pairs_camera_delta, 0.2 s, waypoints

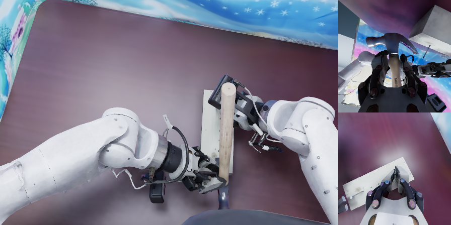R 118 -18 1013, -65 -19 74, 50 -83 23, 0. L 106 141 918, 84 38 38, 7 -79 61, 28. Camera 1025, 0 -28 -96

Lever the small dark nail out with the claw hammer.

R: position x=+5 y=+12 z=+12 rotation rx=-1.6 ry=+1.3 rz=-0.2 | L: position x=+0 y=-1 z=-1 rotation rx=+0.5 ry=+0.7 rz=+0.0 grip=-28
